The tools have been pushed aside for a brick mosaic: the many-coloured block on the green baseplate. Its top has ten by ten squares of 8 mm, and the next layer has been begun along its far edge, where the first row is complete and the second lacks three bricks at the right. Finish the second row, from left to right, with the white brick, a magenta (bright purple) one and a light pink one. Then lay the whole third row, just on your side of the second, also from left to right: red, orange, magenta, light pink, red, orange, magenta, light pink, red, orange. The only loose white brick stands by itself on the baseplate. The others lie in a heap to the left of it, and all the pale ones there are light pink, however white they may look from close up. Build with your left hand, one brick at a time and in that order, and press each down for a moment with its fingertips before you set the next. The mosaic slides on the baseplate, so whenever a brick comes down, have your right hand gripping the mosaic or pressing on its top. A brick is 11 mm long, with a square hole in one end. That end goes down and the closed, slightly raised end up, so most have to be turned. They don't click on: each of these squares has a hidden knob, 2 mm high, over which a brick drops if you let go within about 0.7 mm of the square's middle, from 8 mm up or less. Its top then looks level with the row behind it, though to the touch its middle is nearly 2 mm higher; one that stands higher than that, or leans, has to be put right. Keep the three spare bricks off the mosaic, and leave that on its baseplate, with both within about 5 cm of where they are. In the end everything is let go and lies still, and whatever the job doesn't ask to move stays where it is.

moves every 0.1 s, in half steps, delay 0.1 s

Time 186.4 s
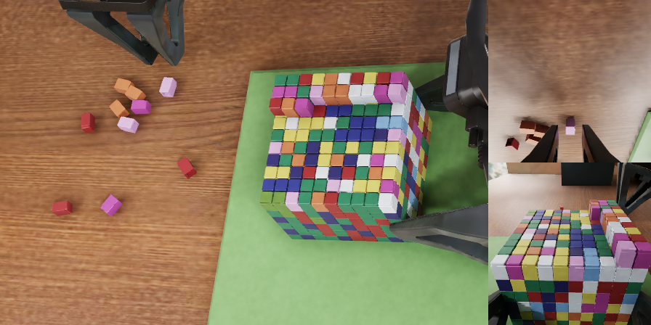C556 R457666335402514517517500598081 L418669363492596473597500475017

L501524485495506503500
L501522487495506503500
L503522485494506501500
L501518487494504501500
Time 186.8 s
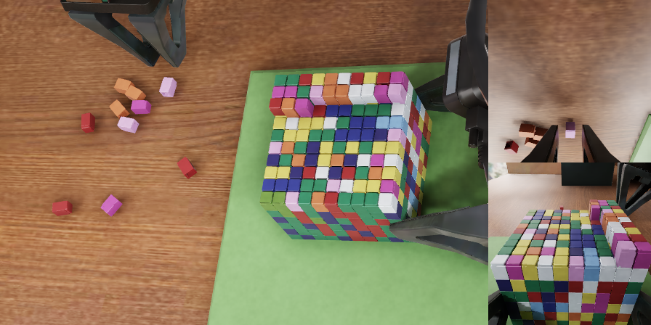C556 R457666335402514517517500598081 L418670362492596472597500475017

L500514490496504501500
L501506494
hold
hold
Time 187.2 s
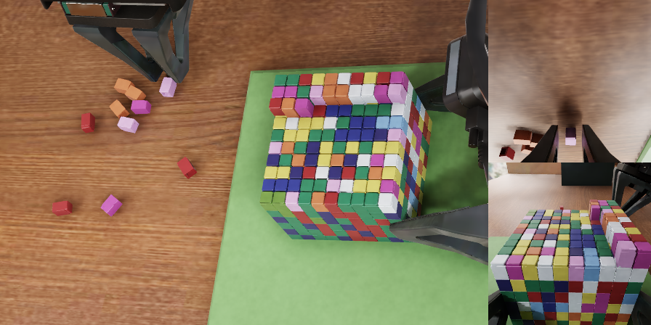C556 R457666335402514517517500598081 L417672361492595470596500474017

hold
hold
hold
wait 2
L500500500500500500489
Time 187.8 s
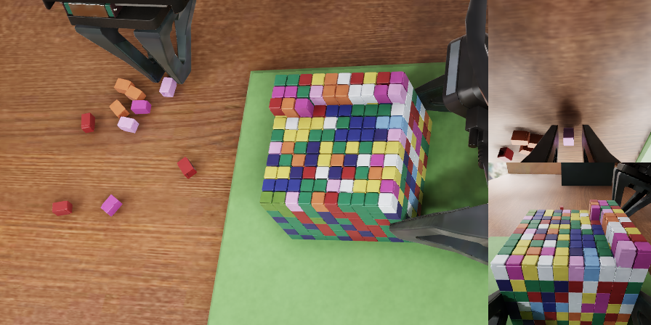C556 R457666335402514517517500598081 L418672361491595470596500473017

L500500500500500500489
hold
hold
hold
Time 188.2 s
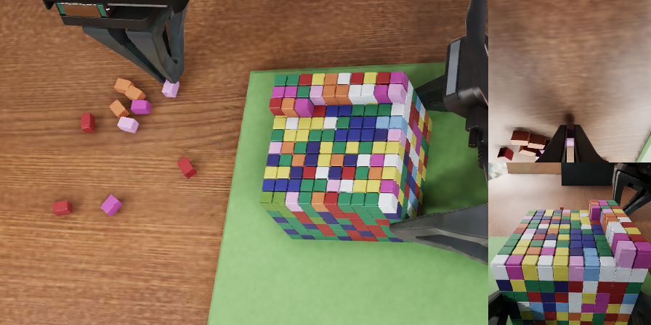C556 R457666335402514517517500598081 L418672361491595470596500473006

hold
L501460506508500498508
L505418513516500497500
L507404513519500494500
L509392512525500492500
L513408503533498491500
